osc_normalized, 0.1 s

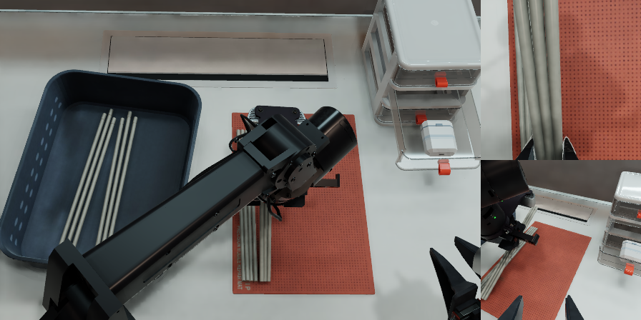R 247 -263 219, 86 39 -32, 41 -91 -1, 27. L 405 -81 62, 38 4 -92, 0 -100 -4, 18. Camera 4 0 861, 49 -5 -87, -2 -100 5

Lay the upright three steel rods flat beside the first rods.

[0.000, 0.000, 0.000, 0.000, 0.000, 0.000, 0.35, 0.016, 0.000, -0.043, 0.000, 0.000, 0.000, 1.00]
